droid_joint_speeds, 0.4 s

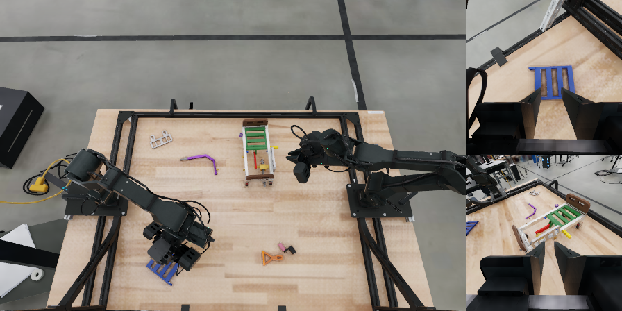R joints -21 56 25 -5 0 11, 114 -175 143, 31 74 -60, 87 -47 -13, 14. L joints -25 106 65 -53 30 102, -203 223 58, -43 27 -86, 58 82 -3, 33. Camera -318 14 1017, 44 1 -90, 1 -100 0

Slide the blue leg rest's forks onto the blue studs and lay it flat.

[-0.05, -0.24, -0.39, 0.42, -0.04, -0.29, 0.83, 0.02, -0.02, -0.03, 0.02, 0.00, -0.04, 0.58]
